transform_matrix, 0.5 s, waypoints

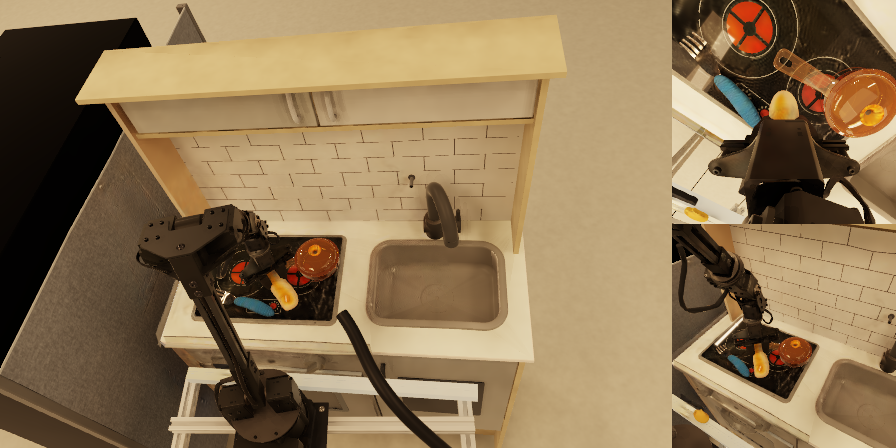R 249 62 66, -1 0 -100, 65 -76 -1, 21. Camera -202 -249 856, 57 21 -79, 12 -98 -18
matrix: 0.761 0.649 -0.010 0.249 0.649 -0.761 -0.001 0.062 -0.008 -0.005 -1.000 0.066; gripper: 0.021

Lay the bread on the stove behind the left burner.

matrix: 0.682 0.732 -0.016 0.256 0.731 -0.682 -0.011 0.072 -0.019 -0.004 -1.000 0.088; gripper: 0.000
